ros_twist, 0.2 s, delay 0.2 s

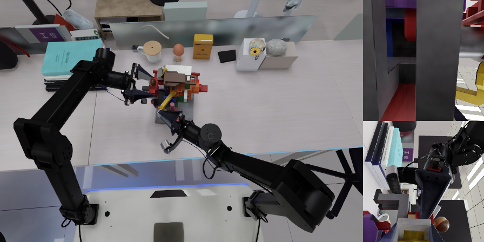R 303 18 209, 56 83 1, 1 -2 100, 30. L 407 51 221, -10 -96 -25, 99 -10 -1, 62. Camera 32 -29 793, 39 -3 -92, -4 -100 1

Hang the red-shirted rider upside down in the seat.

right_twist: {linear: {x: 0.000, y: 0.000, z: 0.000}, angular: {x: 0.00, y: 0.00, z: 0.00}}
right_gripper: {position: 0.000}
left_twist: {linear: {x: -0.003, y: -0.027, z: -0.005}, angular: {x: 0.00, y: 0.00, z: 0.00}}
left_gripper: {position: 0.020}
